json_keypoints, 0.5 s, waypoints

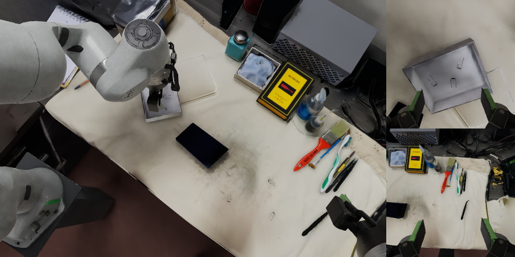R 352 -358 388, 47 0 -88, 1 -100 0, 87. L 427 151 59, 0 0 -100, 92 40 0, 88. Camera 212 -93 997, 18 11 -98, 52 -85 0
{"right": {"points": [294.8, -358.0, 493.5, 351.2, -304.4, 387.6, 352.1, -411.7, 388.1]}, "left": {"points": [427.7, 150.6, 178.8, 476.5, 172.5, 58.7, 377.8, 129.6, 59.0]}}

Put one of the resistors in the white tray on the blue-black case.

{"left": {"points": [430.1, 148.7, 178.5, 479.2, 170.6, 58.5, 381.3, 126.0, 58.5]}}
